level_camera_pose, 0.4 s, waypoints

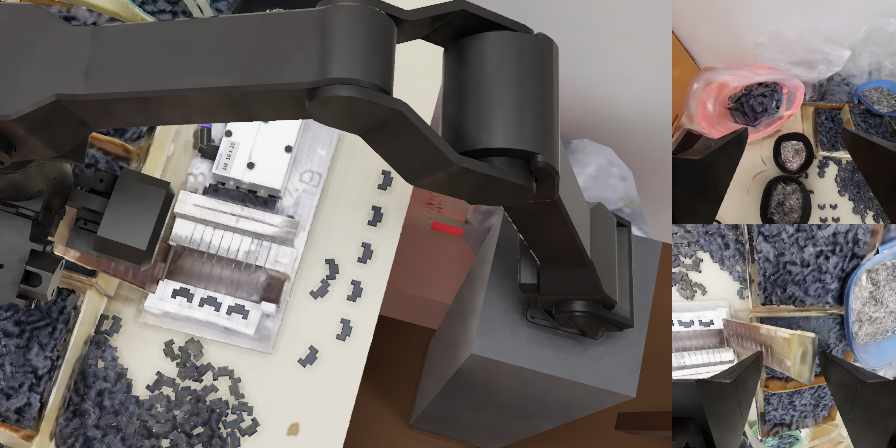R -224 639 212, -20 98 6, -94 -21 27, 52. L -264 477 -151, -74 64 22, 27 -2 96, 86. Camera 756, -1 95 30, 100 1 0
R444660303480598506406479527052 L434619212426564522527498596086

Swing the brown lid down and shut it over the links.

R444663303480598506406479527052
